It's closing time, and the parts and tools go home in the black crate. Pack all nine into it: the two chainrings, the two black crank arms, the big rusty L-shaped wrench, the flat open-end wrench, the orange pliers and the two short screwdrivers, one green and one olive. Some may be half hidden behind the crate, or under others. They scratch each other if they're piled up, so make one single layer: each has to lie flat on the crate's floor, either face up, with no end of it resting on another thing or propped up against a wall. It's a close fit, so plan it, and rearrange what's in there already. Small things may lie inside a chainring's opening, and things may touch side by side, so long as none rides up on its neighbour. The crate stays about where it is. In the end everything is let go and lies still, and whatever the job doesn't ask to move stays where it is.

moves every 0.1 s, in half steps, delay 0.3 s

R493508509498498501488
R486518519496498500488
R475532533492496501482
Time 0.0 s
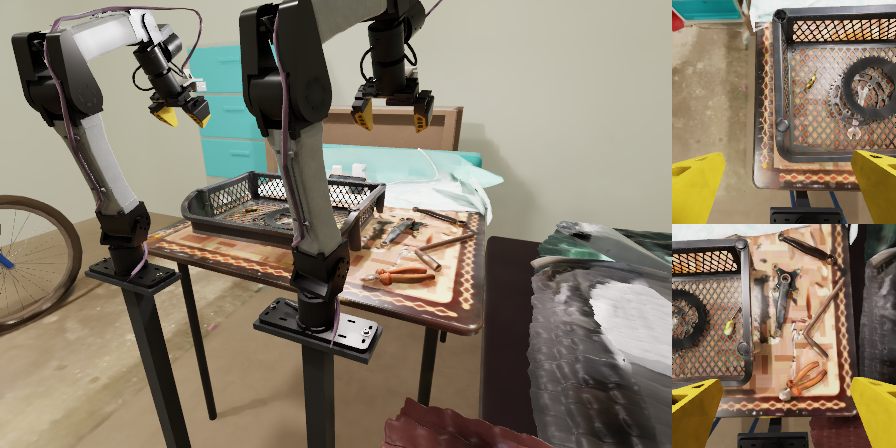C522 R530517429519588545591501460095 L402519482520588544592499461094

R468544547490494502488
R465550556490496502482
R467552560489498500488
R468552562491498499482
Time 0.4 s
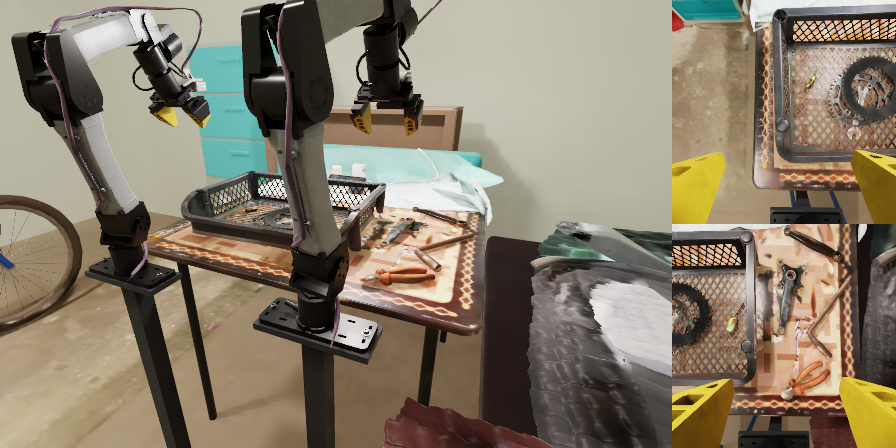C522 R525522434515590541594501465069 L402519482520588544592499461094

R469552564491498499488
R468552562491498499494
R466552563491498499500
R463554562492498501500
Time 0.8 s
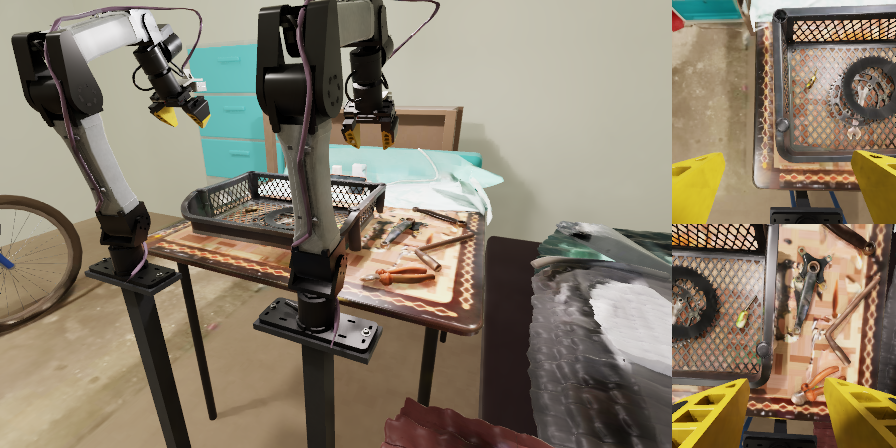C522 R518530442512593535595500470049 L402519482520588544592499461094

R463554562492498501500
R463554562492498501500
R462554562490496502500
R460552563492496501500
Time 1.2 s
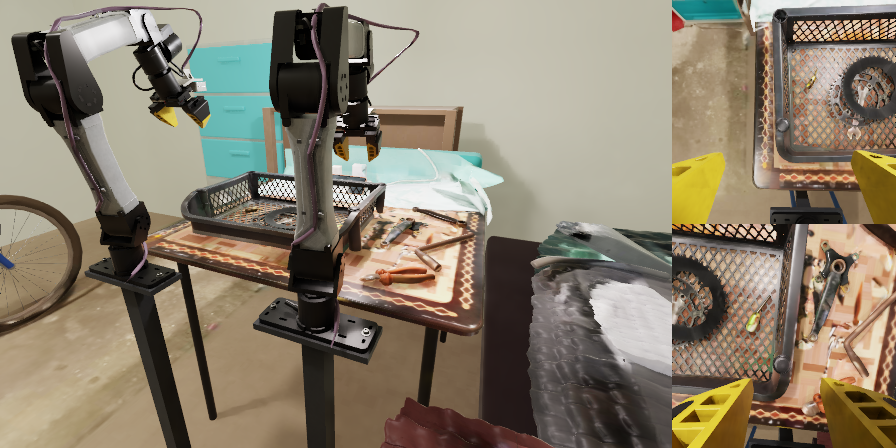C522 R512539451509595530597499474049 L402519482520588544592499461094

R459546566494496501500
R459540568496494500500
R459538568496494502500
R459540566494494502500
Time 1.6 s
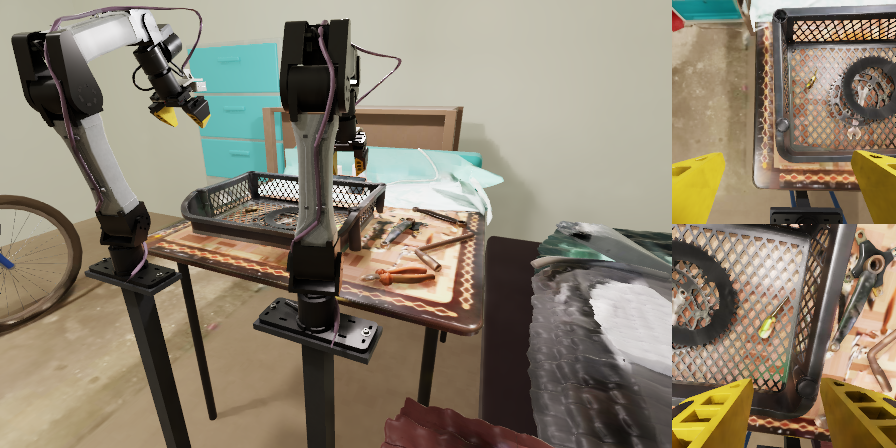C522 R505550459506597522598499479049 L402519482520588544592499461094

R458544564493494503500
R453546564493492503500
R453548562492492506500
R452548556492492506500
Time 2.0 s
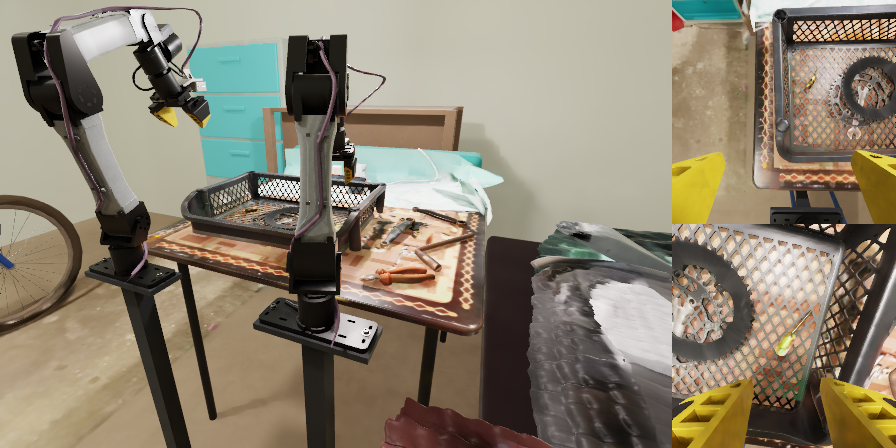C522 R498557470504598518599499484049 L402519482520588544592499461094

R457544547492494506500
R464536533492496506500
R470534522492498506500
R477530512493498505500
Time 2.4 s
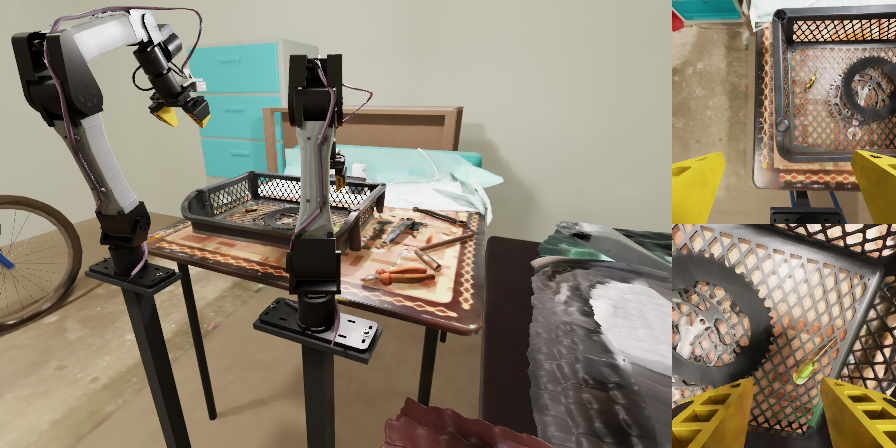C522 R492566480503599514599499489049 L402519482520588544592499461094

R481530506493498505500
R481528506495498504500
R482524508
R483524507
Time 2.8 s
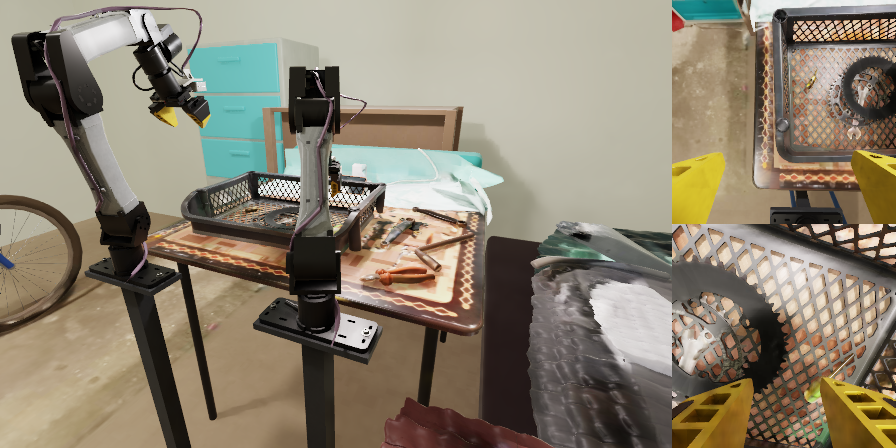C522 R490570482501599511600500490049 L402519482520588544592499461094

R485526505
R486528502
R487534499494500502500
R488530497493500503500
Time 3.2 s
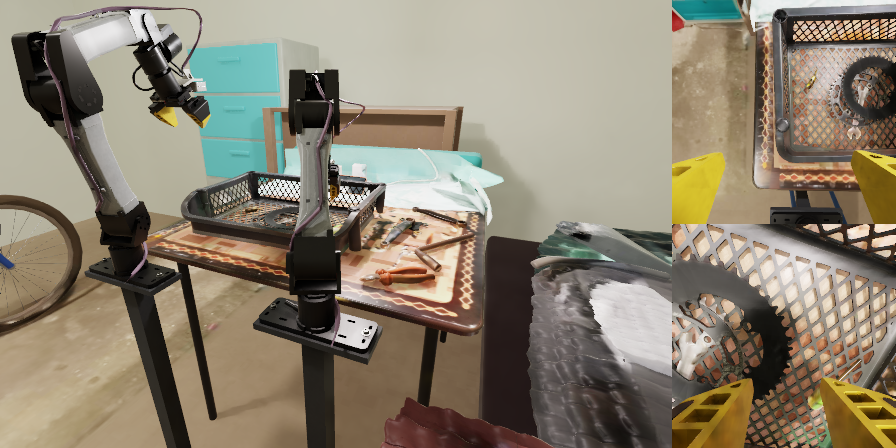C522 R489572484501599512600500491049 L402519482520588544592499461094

R488524497494500502500
R489520494494500502500
R487516495
R489516494495500504500
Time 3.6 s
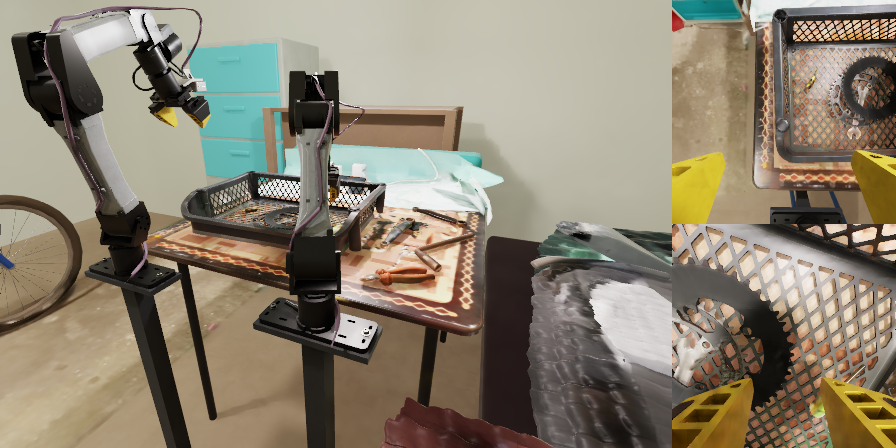C522 R489574484501599511600500491049 L402519482520588544592499461094

R489516494494500502500
R489516494494500502500
R489516494494500502500
R488516492494500502500
R488516492494500502500
R488516492494500502500
R489516494494500502500
R489514494494500502500
R491514493494500502500
R492514492
R493514494
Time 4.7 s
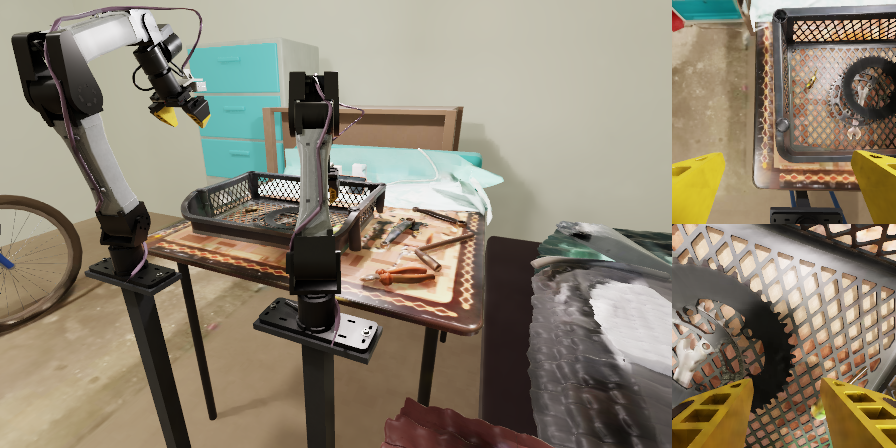C522 R488574484501599512600500491049 L402519482520588544592499461094

R493514494
R493514494
R493514494
R493514494
R493514494
R493514494
R493512494
R496508495
R498502494
R500500496
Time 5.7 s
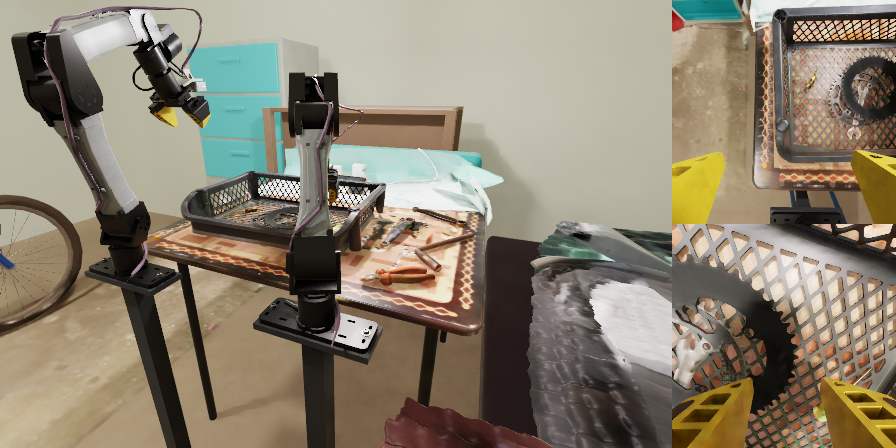C522 R488576484500599510600501491049 L402519482520588544592499461094

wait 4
R501518502
R499536507
R499548509
R500554511
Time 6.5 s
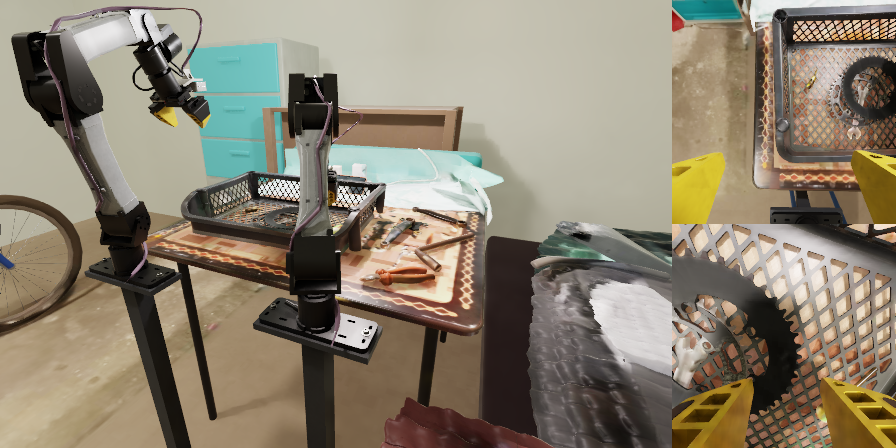C522 R487577484500600509600501491049 L402519482520588544592499461094

R499544513
R499534518507498501500
R500524520509498501500
R498520516507498501500
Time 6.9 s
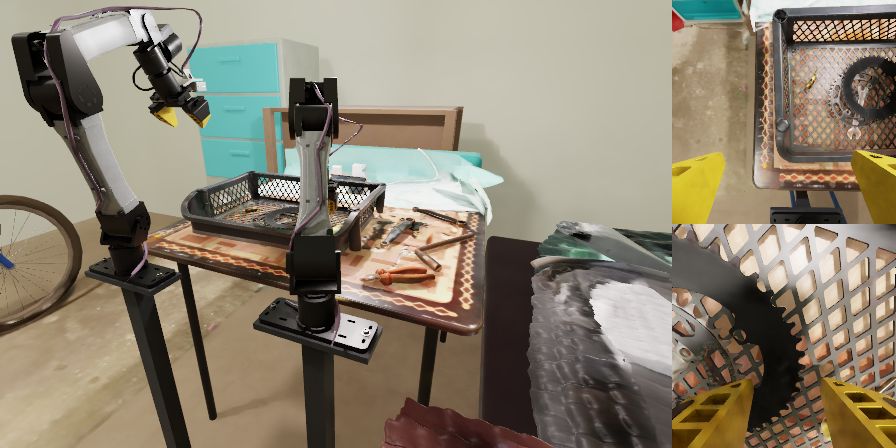C522 R487585482500600506600501491049 L402519482520588544592499461094

R499516513506498499500
R501514513
R500512511
R500508511
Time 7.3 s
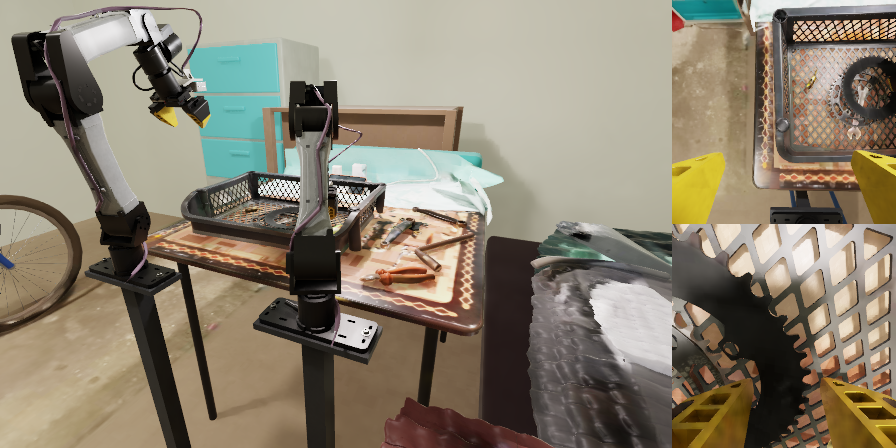C522 R487588483499600508600501491049 L402519482520588544592499461094

R500506511
R501504508
R501504508502498499460
R501504508502498499460
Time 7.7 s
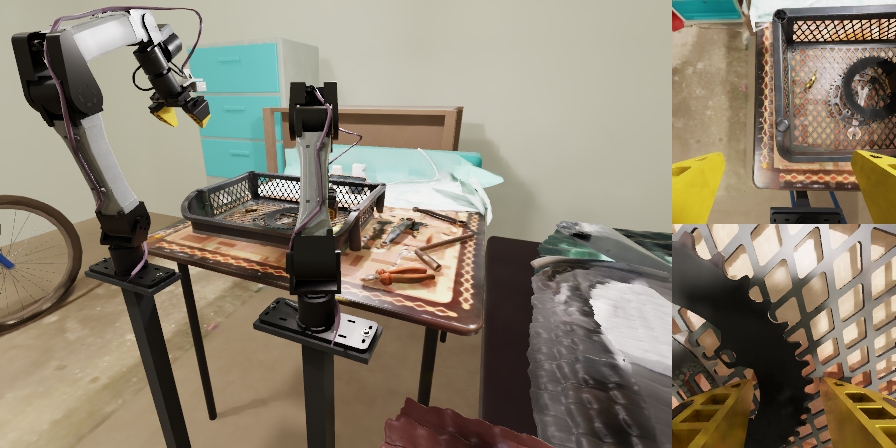C522 R487590483499600508600501491049 L402519482520588544592499461094

R501502508502498499468
R501502508502500499467
R501502508502500499467
R501478506 L512508497498500501490
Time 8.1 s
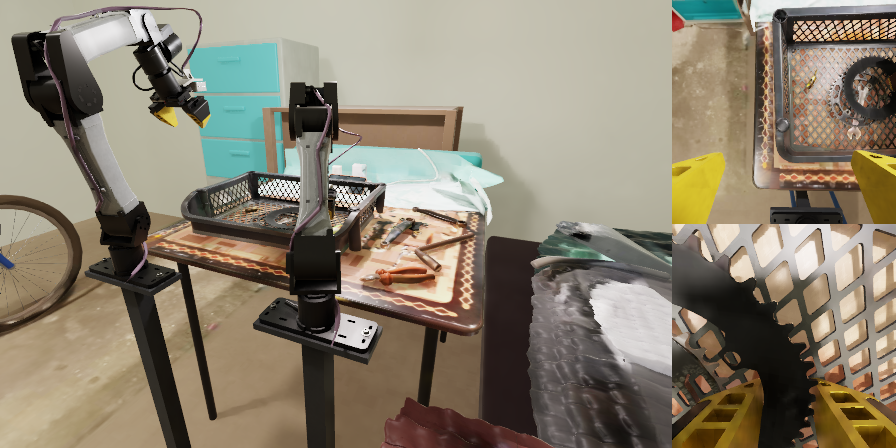C522 R487590483499600508600502491033 L402519482520588544592499461094

R501456506 L524516496494502502490
R503426501 L537528495493502503484
R503404501 L541534493492500506489
R503396497506500499490 L538536497492498506494
